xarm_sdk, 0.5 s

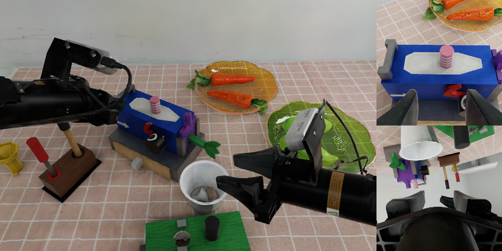R 258 -42 177, 46 83 -30, -83 53 18, 51. L 378 163 224, 69 -42 -59, -52 -86 0, 36. Camera 13 19 529, 70 1 -71, -1 -100 -3
right.set_servo_cartesian([257.6, -41.9, 177.4, 148.3, 69.4, -152.5])
right.set_gripper_position(430)
left.set_servo_cartesian([378.3, 163.1, 223.8, 179.6, -54.2, -30.7])
left.set_gripper_position(298)

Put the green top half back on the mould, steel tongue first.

right.set_servo_cartesian([205.0, -45.9, 137.9, 168.5, 65.8, -139.1])
right.set_gripper_position(439)
left.set_servo_cartesian([365.3, 210.7, 246.7, 181.1, -61.6, -31.8])
left.set_gripper_position(304)
